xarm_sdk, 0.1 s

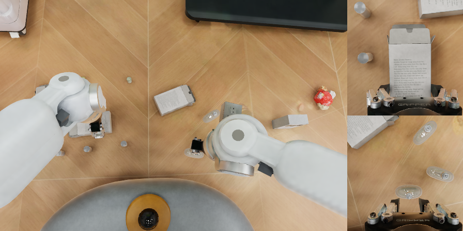R 338 -161 117, 0 0 -100, -25 -97 0, 35. L 450 150 31, 0 1 -100, 100 6 0, 74. Camera 306 -3 776, 21 -12 -97, -5 -99 11
right.set_servo_cartesian([337.9, -161.3, 116.5, -179.9, 0.2, -14.5])
right.set_gripper_position(294)
left.set_servo_cartesian([449.7, 150.3, 31.2, 179.8, -0.7, 93.7])
left.set_gripper_position(624)

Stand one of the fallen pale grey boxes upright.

right.set_servo_cartesian([338.1, -161.4, 116.6, -180.0, 0.3, -14.5])
right.set_gripper_position(287)
left.set_servo_cartesian([448.6, 147.3, 26.6, 180.0, -0.1, 101.8])
left.set_gripper_position(586)
